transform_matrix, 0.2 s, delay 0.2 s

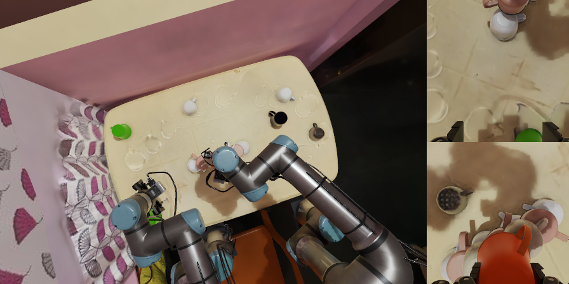R 423 101 211, 0 0 -100, 49 87 0, 59. L 369 410 236, 0 0 -100, -94 -35 0, 87. Camera 453 134 1162, 4 -3 -100, -32 -95 1
right matrix: -0.869 0.495 0.000 0.423 0.495 0.869 0.000 0.101 0.000 0.000 -1.000 0.211; gripper: 0.059
left matrix: 0.345 -0.939 -0.001 0.369 -0.939 -0.345 0.004 0.410 -0.004 -0.001 -1.000 0.236; gripper: 0.087

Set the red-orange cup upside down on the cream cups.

right matrix: -0.868 0.497 -0.002 0.423 0.497 0.868 -0.007 0.101 -0.001 -0.007 -1.000 0.203; gripper: 0.087
left matrix: 0.344 -0.939 0.000 0.369 -0.939 -0.344 0.004 0.410 -0.003 -0.001 -1.000 0.236; gripper: 0.088
